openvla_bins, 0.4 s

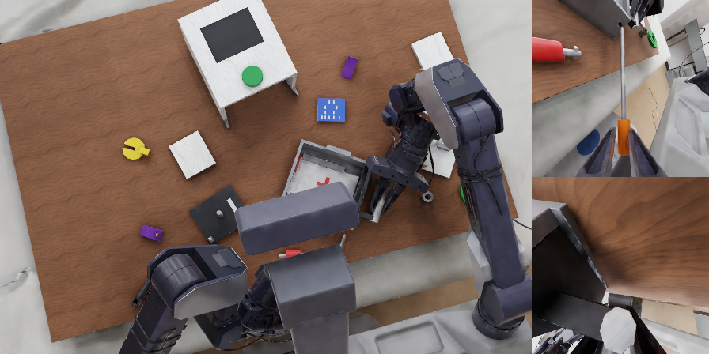R 219 58 1282, -40 85 36, 92 35 20, 15. L 97 251 1245, 72 8 69, 68 13 -72, 14. Camera 1342, 0 -15 -99

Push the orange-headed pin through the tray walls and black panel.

128 128 128 128 128 128 0 130 128 131 127 130 129 0
